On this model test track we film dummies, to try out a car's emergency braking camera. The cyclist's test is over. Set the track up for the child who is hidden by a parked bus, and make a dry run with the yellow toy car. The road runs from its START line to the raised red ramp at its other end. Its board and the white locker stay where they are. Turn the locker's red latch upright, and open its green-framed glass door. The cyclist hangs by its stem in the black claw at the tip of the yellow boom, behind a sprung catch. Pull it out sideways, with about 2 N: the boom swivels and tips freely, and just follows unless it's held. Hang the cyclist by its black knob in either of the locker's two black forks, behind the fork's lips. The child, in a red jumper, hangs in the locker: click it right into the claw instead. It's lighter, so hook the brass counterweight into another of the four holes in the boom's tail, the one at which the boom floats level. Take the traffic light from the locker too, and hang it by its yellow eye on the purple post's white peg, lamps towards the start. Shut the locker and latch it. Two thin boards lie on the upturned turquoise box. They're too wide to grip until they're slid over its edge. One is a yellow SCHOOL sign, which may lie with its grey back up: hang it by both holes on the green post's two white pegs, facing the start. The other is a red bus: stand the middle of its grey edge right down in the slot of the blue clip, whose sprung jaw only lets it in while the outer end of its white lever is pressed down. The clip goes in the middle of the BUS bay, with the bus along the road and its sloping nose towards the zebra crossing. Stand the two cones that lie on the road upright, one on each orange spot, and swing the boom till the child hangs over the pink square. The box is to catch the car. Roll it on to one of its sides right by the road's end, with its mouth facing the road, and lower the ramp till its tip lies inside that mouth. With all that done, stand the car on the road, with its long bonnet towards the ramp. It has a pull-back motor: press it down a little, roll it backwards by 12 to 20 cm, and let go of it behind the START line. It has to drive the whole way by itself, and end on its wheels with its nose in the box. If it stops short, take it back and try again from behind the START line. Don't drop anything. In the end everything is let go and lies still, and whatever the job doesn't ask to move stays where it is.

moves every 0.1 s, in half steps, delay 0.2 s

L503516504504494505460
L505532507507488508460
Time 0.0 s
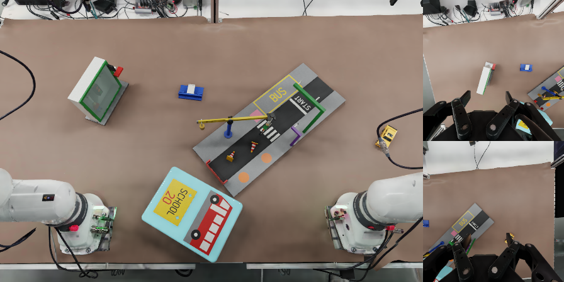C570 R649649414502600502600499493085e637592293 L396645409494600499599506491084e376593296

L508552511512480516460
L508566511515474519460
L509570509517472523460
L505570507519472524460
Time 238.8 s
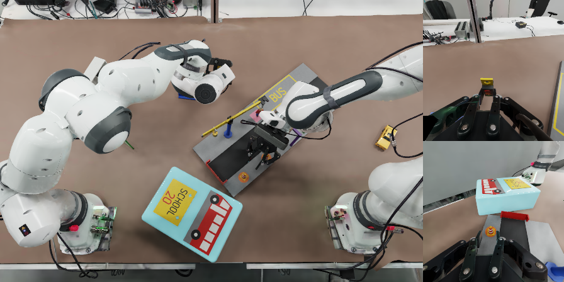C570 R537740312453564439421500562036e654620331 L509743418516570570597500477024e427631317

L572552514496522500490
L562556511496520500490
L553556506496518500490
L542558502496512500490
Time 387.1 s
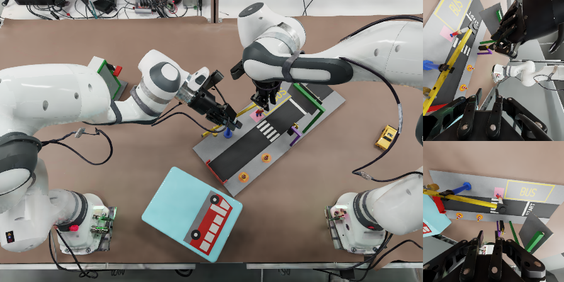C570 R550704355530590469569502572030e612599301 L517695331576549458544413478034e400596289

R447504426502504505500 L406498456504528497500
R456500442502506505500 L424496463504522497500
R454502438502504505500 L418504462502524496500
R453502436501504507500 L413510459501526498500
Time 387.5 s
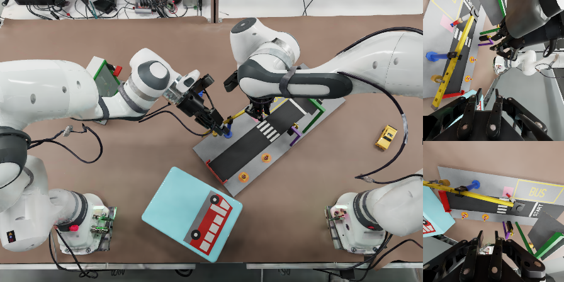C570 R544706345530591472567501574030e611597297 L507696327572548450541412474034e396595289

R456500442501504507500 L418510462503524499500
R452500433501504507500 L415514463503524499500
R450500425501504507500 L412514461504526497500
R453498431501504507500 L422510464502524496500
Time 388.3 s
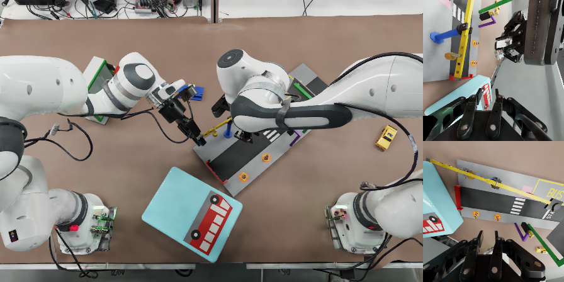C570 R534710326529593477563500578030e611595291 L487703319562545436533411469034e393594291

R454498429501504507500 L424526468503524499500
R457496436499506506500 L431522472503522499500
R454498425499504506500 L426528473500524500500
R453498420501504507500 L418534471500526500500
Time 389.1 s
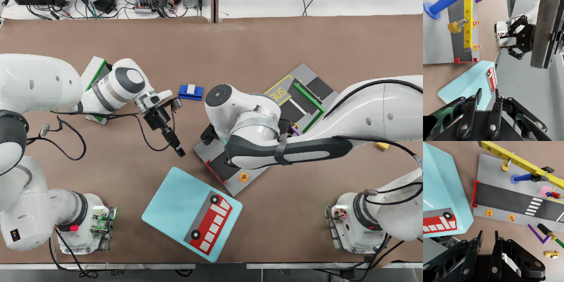C570 R526714307527594481558499581030e609595286 L471710312552543426525410465034e393595293

R457496429499504506500 L428534477499522502500
R454498421498504508500 L425536475500524500500
R457496429498504508500 L428534477500524500500
R457498424499504506500 L420536475500526500500
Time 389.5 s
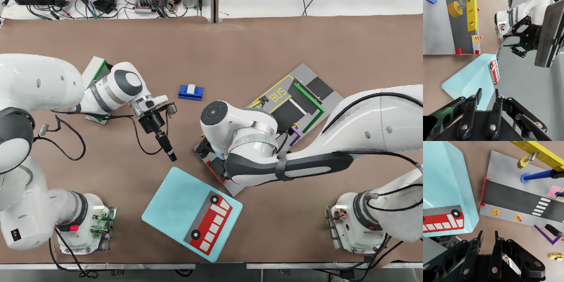C570 R522715298526595484556499583030e608595284 L463714309546543422522409464034e395596295

R455498423499504506500 L411540472499528502500
R458496439497506505500 L420536475499524502500
R456498435497504505500 L417538473499526502500
R453502431497504505500 L409540471498528499500
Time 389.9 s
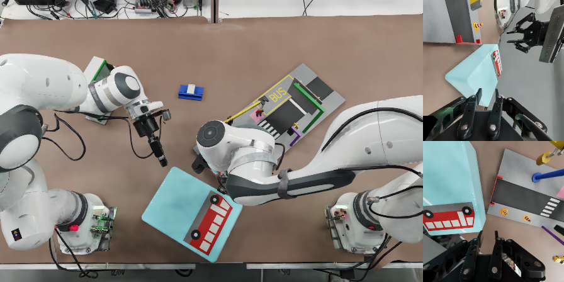C570 R518717287524596486554499584030e607595282 L453719306539542418518409462034e397597296

R456502442498506504500 L422532476498524499500
R453506431498504504500 L426530478498522499500
R448510424498502504500 L426530478497522501500
R452508442 L440522481499520502500
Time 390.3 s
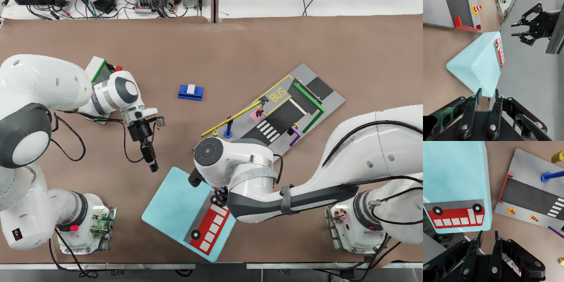C570 R516717279522597487553499585030e606595281 L444724302532541415514409461034e400599298

R447510435498502504500 L455514487499514502500
R442510430 L468506492499512502500
R443508437498504504500 L473502495500510500500
R441506433496502503500 L475500496500510500500
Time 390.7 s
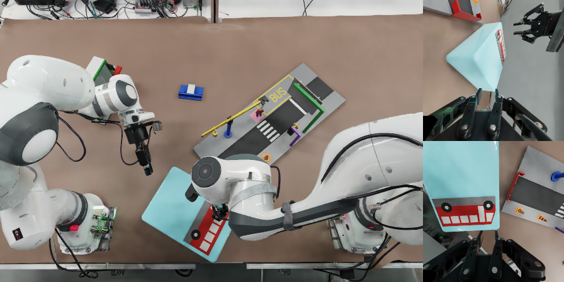C570 R513719270521597489551499586030e604595280 L440727301528541413512409461034e402600299

R440506438 L475500496500510500500
R442504443496504503500 L480500498500506500500
R444504449 L489500499
R449502463496506500500 L496500498
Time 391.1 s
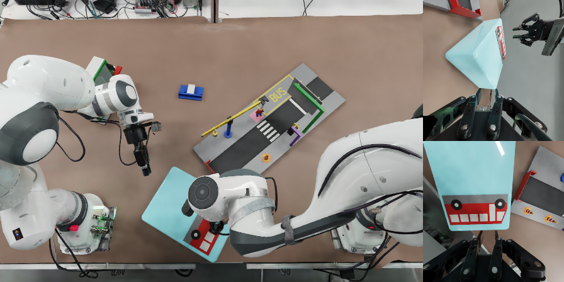C570 R510720261519598491548499588030e602597279 L438727300525541412511409461034e401600299

R454500468496506500500
R454498472496506500500
R456498472496506500500
R456498472496506500500
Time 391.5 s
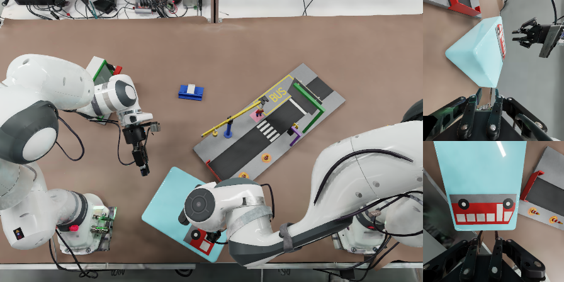C570 R508721257519598492547498588030e599598280 L437727300525541412511409461034e401600300

R457500470496506500500
R457500470496506500500
R458500473496506500500
R460500478496508500500
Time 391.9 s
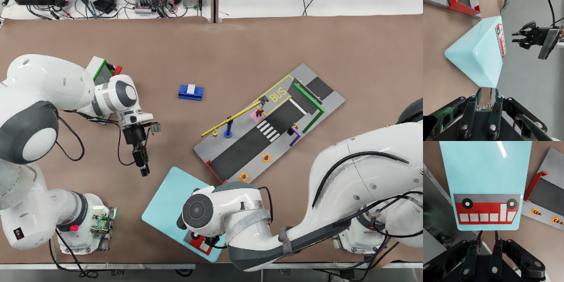C570 R507722254519598492546498589030e598598280 L437727300525540412511409461034e401600300

R461498483496508500500
R463498489496508500500
R463496489496508500500
R465496490496508500500
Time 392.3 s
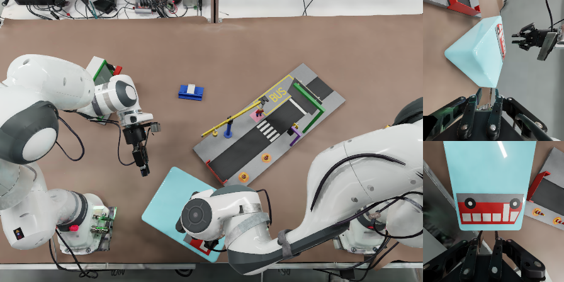C570 R506722253518598492546498589030e597599280 L437727300525540412511409461034e401600300

R465498490496508500500
R467498489496508500500
R474498493496504498500
R483496498
R492494502
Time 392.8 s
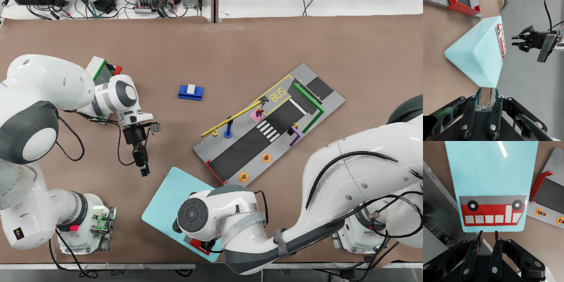C570 R503722251518598490549500587030e595600281 L437727300525540412511409461034e401600300

R498494504
R504494505
R507496504
R507496504
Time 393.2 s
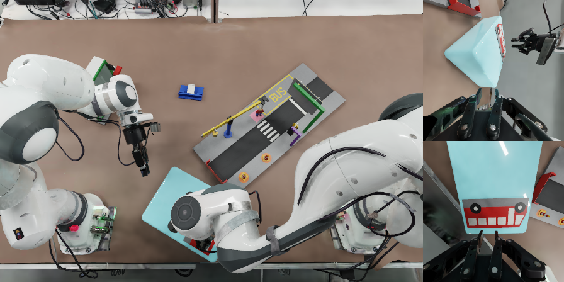C570 R501722251519598489549501587030e593602282 L437727300525541412511409461034e401600300

R507496504
R506496506
R504496505
R504496505
R505496503
R505496503
R506498501
R506500501
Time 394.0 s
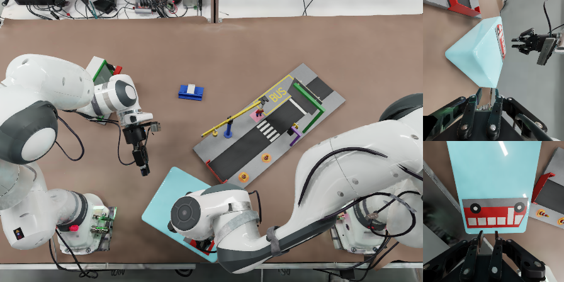C570 R501721251519598489549500587030e593601282 L437727300525541412510409461034e401600300

R506502501
R503504499
hold
hold
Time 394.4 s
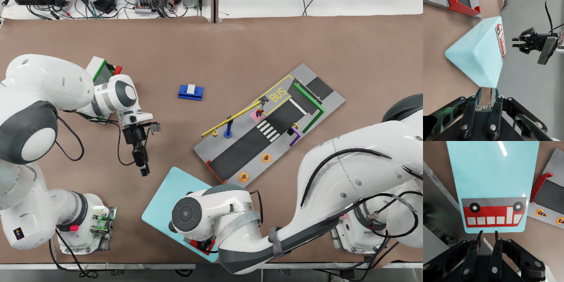C570 R502721252519598490549499587030e594601281 L437727300525541412511409461034e401600300

hold
hold
hold
hold
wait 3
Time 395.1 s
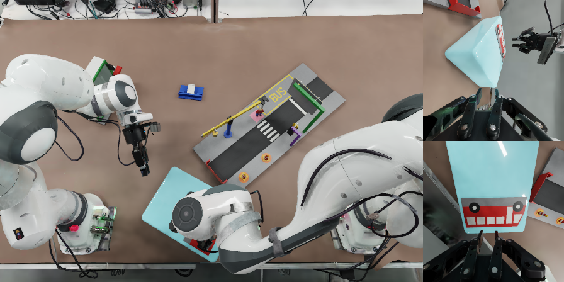C570 R502721252519598490549499587030e594601281 L437727300525541412511409461034e401600300

hold
R527512496
R550522495
R550520495
R548526499
R539528503
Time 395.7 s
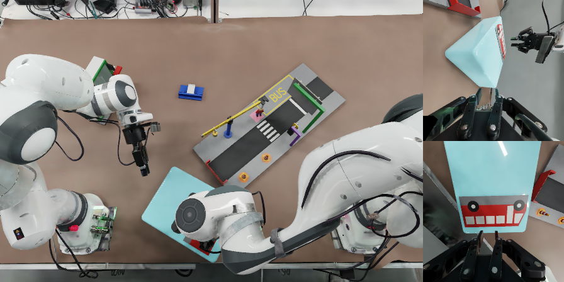C570 R505725251519598490549499587030e594600281 L437727300525541412511409461034e401600300

R533530502
R523530503
R513526505
R506522506
